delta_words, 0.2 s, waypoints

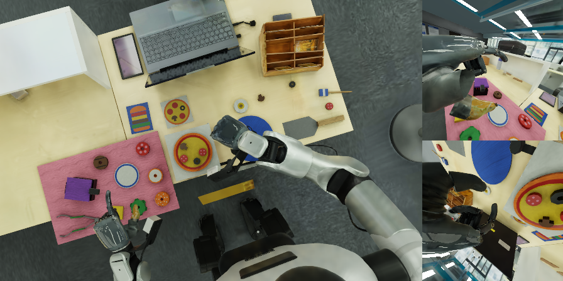R 43 1116 66, 1 100 3, -88 -1 48, 33, tips 27 107 127, 18 147 136, 2 107 74, -20 110 78, -39 109 74. L -269 1073 -121, 2 67 74, 68 53 -50, 96, tips 56 -84 126, 70 -188 119, 28 -105 68, 7 -114 72, -12 -119 68. Camera 1263, 0 100 6, 100 0 0

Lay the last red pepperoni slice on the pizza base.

R right 45 down 43 away 30 tipnear 1 open 6i500500500
